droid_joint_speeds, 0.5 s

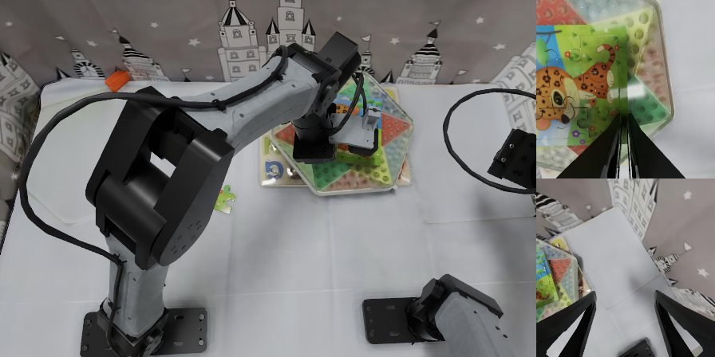R joints -33 56 50 -54 -1 -2, 206 -361 170, 43 -26 -86, -51 -86 0, 76. L joints -41 118 89 -51 15 57, 289 -83 55, -6 -29 -95, -99 16 1, 11. Camera 10 38 684, 35 -3 -94, -4 -100 1

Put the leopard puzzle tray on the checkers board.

[0.00, 0.00, 0.00, 0.00, 0.00, 0.00, 0.24, 0.00, -0.01, -0.01, 0.00, 0.00, 0.00, 0.77]
